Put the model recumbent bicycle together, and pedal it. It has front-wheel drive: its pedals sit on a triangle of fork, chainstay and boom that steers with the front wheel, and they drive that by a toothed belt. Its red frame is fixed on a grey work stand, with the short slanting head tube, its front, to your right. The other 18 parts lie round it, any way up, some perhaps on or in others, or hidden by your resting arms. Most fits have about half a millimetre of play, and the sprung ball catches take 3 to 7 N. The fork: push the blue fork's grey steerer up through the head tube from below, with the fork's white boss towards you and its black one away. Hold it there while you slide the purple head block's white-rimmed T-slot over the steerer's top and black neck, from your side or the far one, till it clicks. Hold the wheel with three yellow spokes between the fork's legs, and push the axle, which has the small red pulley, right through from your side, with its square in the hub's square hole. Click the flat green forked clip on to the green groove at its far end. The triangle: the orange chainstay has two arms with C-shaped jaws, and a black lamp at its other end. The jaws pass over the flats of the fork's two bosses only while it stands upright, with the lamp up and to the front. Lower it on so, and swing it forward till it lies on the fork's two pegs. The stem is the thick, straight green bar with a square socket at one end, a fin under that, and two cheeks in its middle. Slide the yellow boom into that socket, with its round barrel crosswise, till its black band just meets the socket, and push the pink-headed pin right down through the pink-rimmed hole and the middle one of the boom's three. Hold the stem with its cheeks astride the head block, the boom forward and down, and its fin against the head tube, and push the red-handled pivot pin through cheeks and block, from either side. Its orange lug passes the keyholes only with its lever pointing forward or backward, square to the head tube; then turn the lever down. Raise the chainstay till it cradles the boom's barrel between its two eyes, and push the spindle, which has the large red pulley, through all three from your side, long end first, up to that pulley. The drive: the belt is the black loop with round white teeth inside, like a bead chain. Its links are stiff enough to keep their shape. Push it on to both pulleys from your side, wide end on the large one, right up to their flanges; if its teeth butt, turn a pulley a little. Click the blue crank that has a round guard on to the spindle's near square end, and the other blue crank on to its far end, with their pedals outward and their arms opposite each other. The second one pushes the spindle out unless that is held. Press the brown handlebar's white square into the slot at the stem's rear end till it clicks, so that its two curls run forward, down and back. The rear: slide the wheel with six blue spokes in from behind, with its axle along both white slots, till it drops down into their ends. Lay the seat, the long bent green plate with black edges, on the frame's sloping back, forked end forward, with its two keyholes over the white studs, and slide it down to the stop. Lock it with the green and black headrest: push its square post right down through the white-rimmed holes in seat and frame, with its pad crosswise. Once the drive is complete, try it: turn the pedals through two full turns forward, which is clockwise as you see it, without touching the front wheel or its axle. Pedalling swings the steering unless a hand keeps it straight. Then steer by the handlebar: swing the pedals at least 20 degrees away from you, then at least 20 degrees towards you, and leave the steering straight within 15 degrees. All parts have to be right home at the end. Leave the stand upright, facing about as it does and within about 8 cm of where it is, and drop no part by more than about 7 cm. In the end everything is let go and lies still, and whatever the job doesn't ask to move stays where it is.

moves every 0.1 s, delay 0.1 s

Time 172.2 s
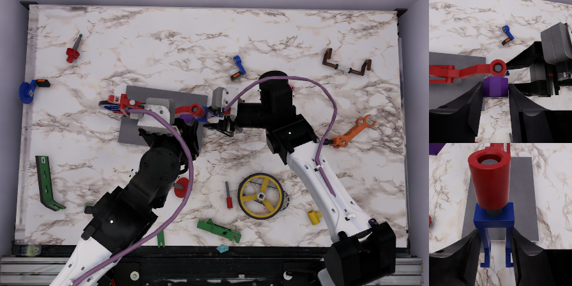C585 R495676282406532512513501599036 L487648277525543586595470487028

R502507499502508497490
R503507499500502497490
R504506498499498497490
R502502499500497498490
R499497499501497498490
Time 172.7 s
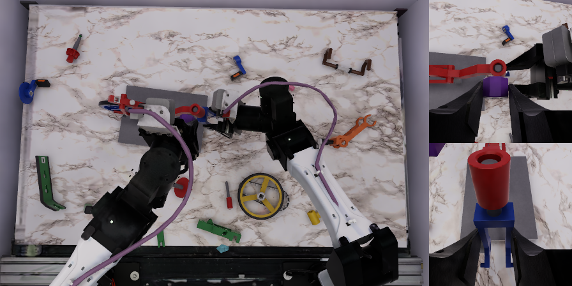C585 R495676282407532515516500599036 L487648277525543586595470487028

R499496499
R499495499501498500490
R499497499
hold
hold
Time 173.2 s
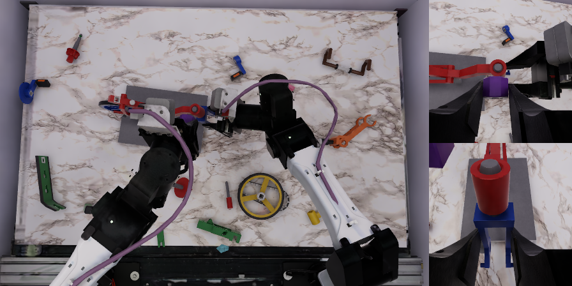C585 R495675282407533514514499599036 L487648277525543586595470487028

hold
hold
hold
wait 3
R497491499
R495484499500499500490
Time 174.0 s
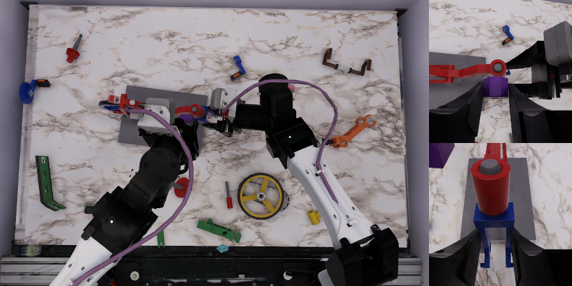C585 R495675282407533514514499599036 L487648277525543586595470487028

R495484499
R496488500
R498493500
R498493500
R498493500
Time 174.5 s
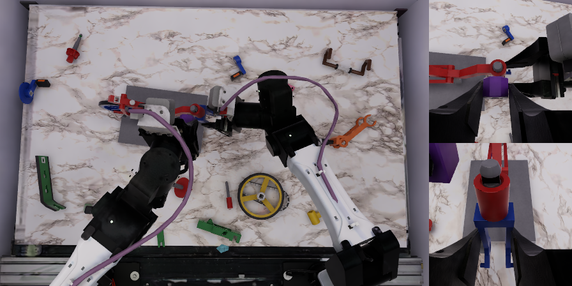C585 R494672282407534512513500599036 L487648277525543586595470487028

R498493500
R498493500
R498494500
R498494500
R498494500
R498494500 L499496501506499500490
R498494500 L498492502512497499490
R498494500 L498489508512497499490
R498494501 L498477513511498498490
R498494501 L500465520511498497490
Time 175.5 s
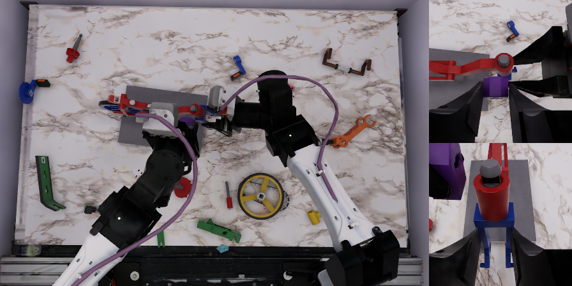C585 R494672282407534512513500599036 L487653277524543587595473487028

R498495501 L500467523510499497490
R498495501 L502471526509499497490
R498495501 L502479527507499498490
R498495501 L503482526506500499490
R498495501 L504482529506500498490
